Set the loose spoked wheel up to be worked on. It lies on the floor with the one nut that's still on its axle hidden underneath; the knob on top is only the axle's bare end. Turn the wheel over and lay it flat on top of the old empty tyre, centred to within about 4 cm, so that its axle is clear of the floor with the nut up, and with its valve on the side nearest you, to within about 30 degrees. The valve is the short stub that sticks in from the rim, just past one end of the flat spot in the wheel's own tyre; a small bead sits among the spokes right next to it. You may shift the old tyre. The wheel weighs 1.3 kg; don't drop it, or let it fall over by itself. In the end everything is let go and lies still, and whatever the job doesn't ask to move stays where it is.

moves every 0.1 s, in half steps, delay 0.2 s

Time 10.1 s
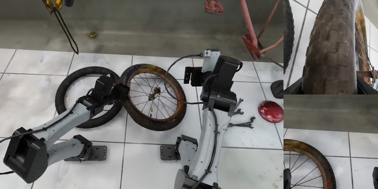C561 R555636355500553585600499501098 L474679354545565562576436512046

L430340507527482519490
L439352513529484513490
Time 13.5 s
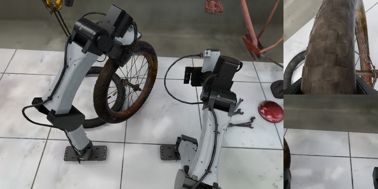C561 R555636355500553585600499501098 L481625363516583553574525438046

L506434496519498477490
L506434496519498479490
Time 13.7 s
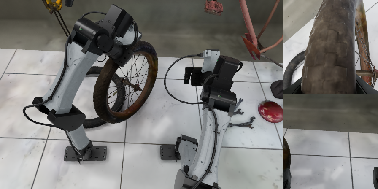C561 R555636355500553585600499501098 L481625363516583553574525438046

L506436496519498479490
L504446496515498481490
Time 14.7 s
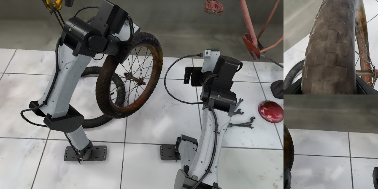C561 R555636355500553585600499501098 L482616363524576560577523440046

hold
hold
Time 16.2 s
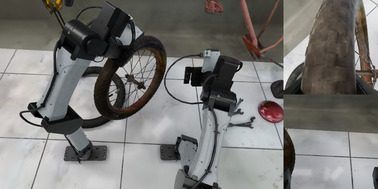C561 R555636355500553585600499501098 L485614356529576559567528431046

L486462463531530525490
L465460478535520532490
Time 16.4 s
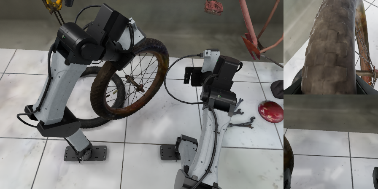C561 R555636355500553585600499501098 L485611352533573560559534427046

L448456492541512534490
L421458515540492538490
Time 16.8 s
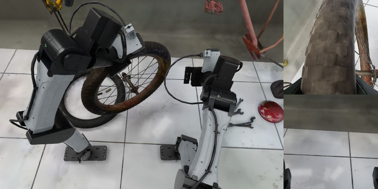C561 R555636355500553585600499501098 L482605345535567566548547426046

L416486546528468535490
L409494556524460535490
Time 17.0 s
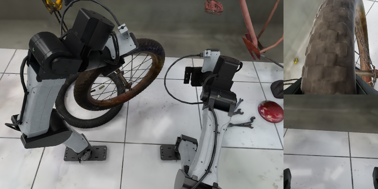C561 R555636355500553585600499501098 L476601346530563572550554432046

L426502553519466533490
L415504556518460537490
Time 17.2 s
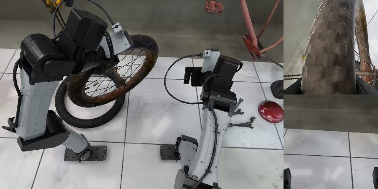C561 R555636355500553585600499501098 L472600347524561575552557437046

L407504558518456539490
L422502551516462535490
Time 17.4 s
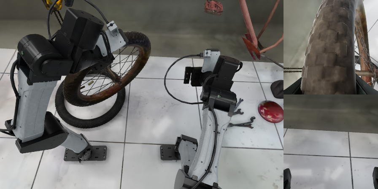C561 R555636355500553585600499501098 L467600349517560578555560442046

L410502550516456539490
L398504554514452541490
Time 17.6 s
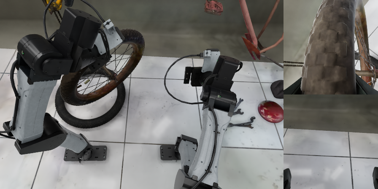C561 R555636355500553585600499501098 L463601352510559580558562447046

L383506557514444543490
L373506558514440545490
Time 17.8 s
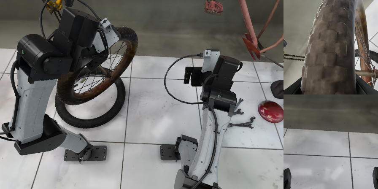C561 R555636355500553585600499501098 L459601354504558582560564452046

L396504543512450545490
L394504539508452544490
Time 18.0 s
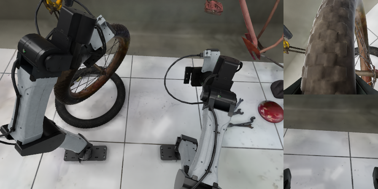C561 R555636355500553585600499501098 L453602358493556582564566460046

L390504537506450544490
L404504534506456542490
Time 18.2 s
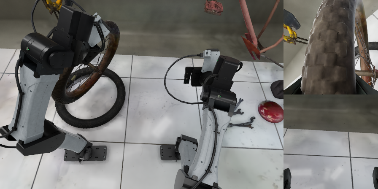C561 R555636355500553585600499501098 L448603360484555582565569467046

L399508532504454546490
L395510527502452546490
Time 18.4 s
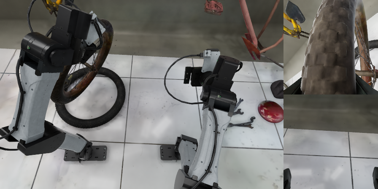C561 R555636355500553585600499501098 L443603363477553581567570473046

L393510525500452546490
L397508517498454548490
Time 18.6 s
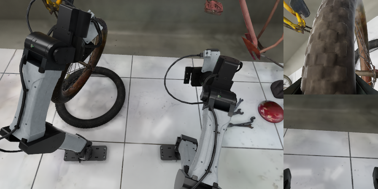C561 R555636355500553585600499501098 L440605365472553580567570478046

L403504512496458546490
L413504510496462546490
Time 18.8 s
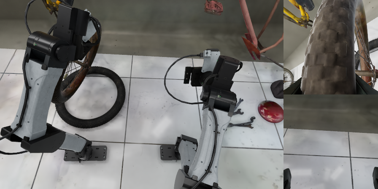C561 R555636355500553585600499501098 L435606367465552578567572482046

L422502509496466544490
L428502507494468544490
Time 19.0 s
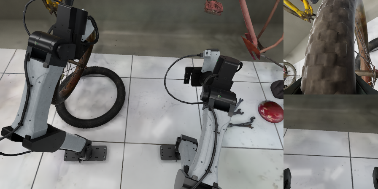C561 R555636355500553585600499501098 L432607368461551576567573486046

L428500501492470544490
L428500501492468544490
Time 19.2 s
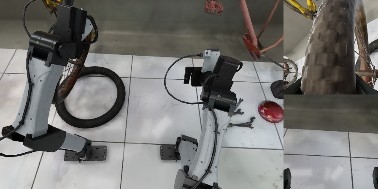C561 R555636355500553585600499501098 L431608369459551576567573488046

L426500501492468544490
L428500501492468544490
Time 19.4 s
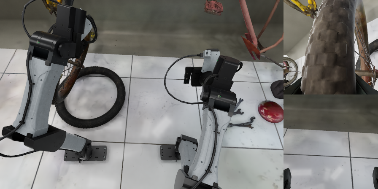C561 R555636355500553585600499501098 L430608370457551575567573489046

L432498499492470544490
L438498497492472544490
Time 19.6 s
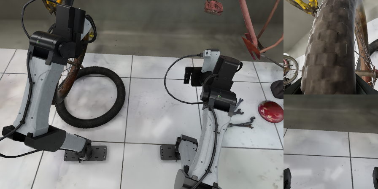C561 R555636355500553585600499501098 L428609370456550574567573490046

L442496497492474544490
L444494496492476542490
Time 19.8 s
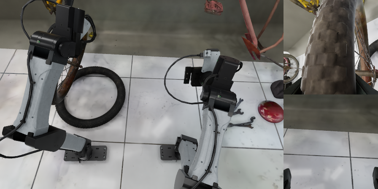C561 R555636355500553585600499501098 L428609371454550574567574491046

L442492493492476542490
L442494491490476542490
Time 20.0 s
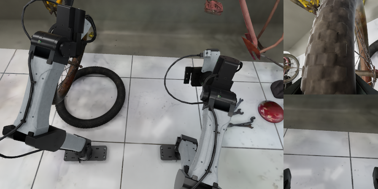C561 R555636355500553585600499501098 L428609371454550574567574491046

L444490490492476542490
L448486488494478538490
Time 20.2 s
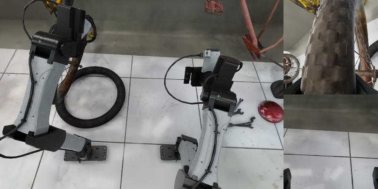C561 R555636355500553585600499501098 L427610371453550573566575491046

L454482488497478534490
L460480488499480528490
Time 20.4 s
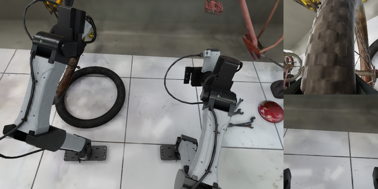C561 R555636355500553585600499501098 L425611371450549571562578490046

L468480491501482522490
L474484493501484518490
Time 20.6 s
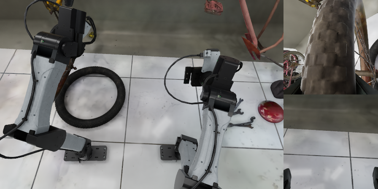C561 R555636355500553585600499501098 L424610371447547570559580490046

L478486495501486514490
L484490495502490510490
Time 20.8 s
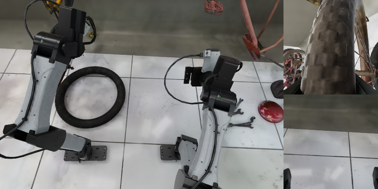C561 R555636355500553585600499501098 L423610371444546569557582492046

L488490497502492508490
L490492496502494504490
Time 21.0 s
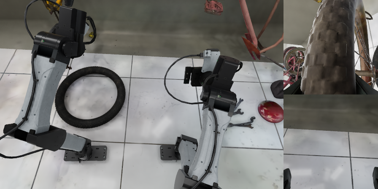C561 R555636355500553585600499501098 L422609371441544568555583493046

L494494498
L496494498
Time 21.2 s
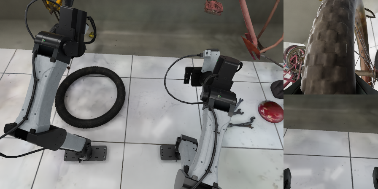C561 R555636355500553585600499501098 L421609370440543567554584494046

L496494498
L496492496
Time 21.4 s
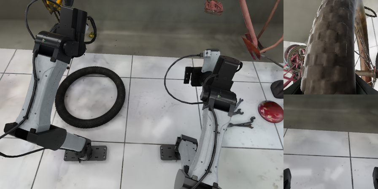C561 R555636355500553585600499501098 L421609371440543567553584494046

L496492496
L496494496
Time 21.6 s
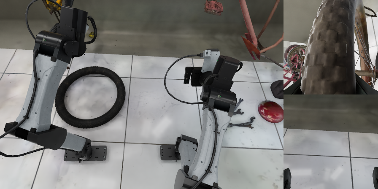C561 R555636355500553585600499501098 L421609371440543567553584494046

L496498498
L496498498
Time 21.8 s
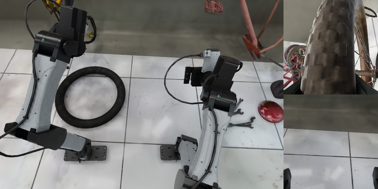C561 R555636355500553585600499501098 L421609370440543567554584494046

hold
L498498498
hold
L498498498
L498498498
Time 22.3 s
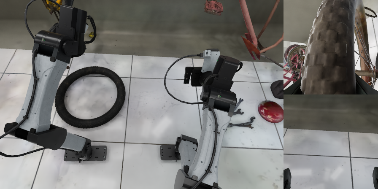C561 R555636355500553585600499501098 L421609370440543567554584494046

L498498498
L498498498
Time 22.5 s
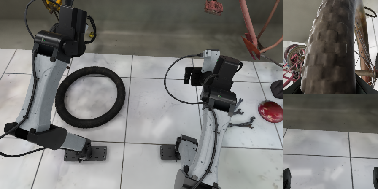C561 R555636355500553585600499501098 L421609370440543567554584494046

L498498498
L496526498498494504490
L496556498496490506490
L494586496492486508490
L494598492490486508490
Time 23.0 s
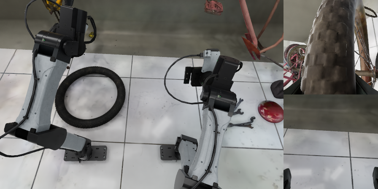C561 R555636355500553585600499501098 L420611371438543566553584496046

L495568488494488506490
L495550484500490506490
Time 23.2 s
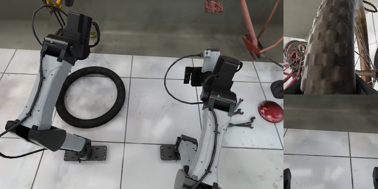C561 R555636355500553585600499501098 L420621372435545561552585493046

L493544482502488508490
L495548480501488512506
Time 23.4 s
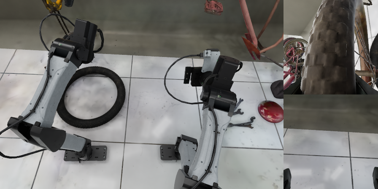C561 R555636355500553585600499501098 L421625372434547559553584492046

L499550480497490514500
L515554483496492510500
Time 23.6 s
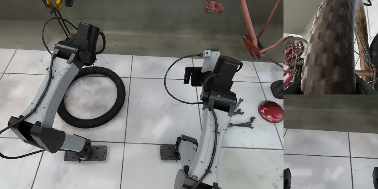C561 R555636355500553585600499501098 L421628372433544559552585495046

L529558485494494506500
L543564486492498504500
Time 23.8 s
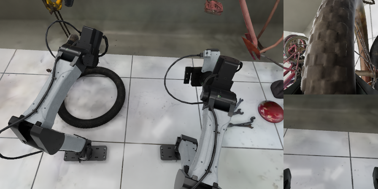C561 R555636355500553585600499501098 L422629371430542558550586498046

L554578492490498502500
L564594495488500497500
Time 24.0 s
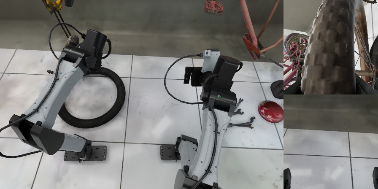C561 R555636355500553585600499501098 L424630369429540558548587500046

L572604497490500494500
L576614497493500488500
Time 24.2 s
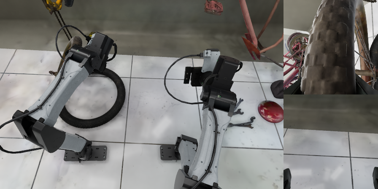C561 R555636355500553585600499501098 L428633369427537557544590498046

L580626496493500482500
L568620493493498474500
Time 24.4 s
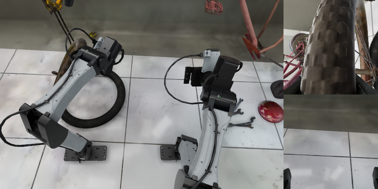C561 R555636355500553585600499501098 L432635369425533557539592498046

L571632489491498468500
L573642485492496464500
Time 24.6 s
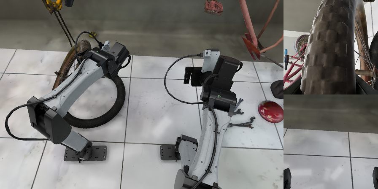C561 R555636355500553585600499501098 L436638370424530558535594498046

L561632485490496466500
L547620480488494465500
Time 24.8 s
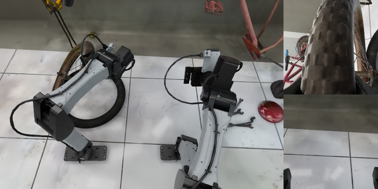C561 R555636355500553585600499501098 L439642370425529559536593500045

L543624476487492467500
L551638476485494471500
